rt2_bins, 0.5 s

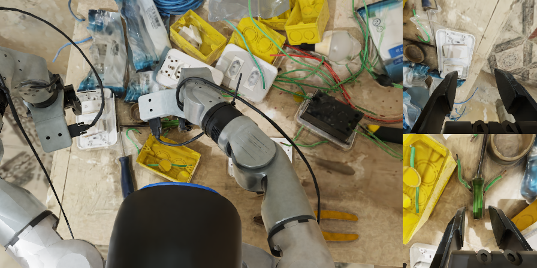R 312 46 16, -5 18 -98, 98 22 -1, 32. L 280 260 93, -1 0 -100, -35 94 0, 50. Camera 17 -15 883, 30 2 -95, 7 -100 0

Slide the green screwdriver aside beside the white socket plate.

0 128 128 128 129 127 128 251 128 128 128 128 128 128 100
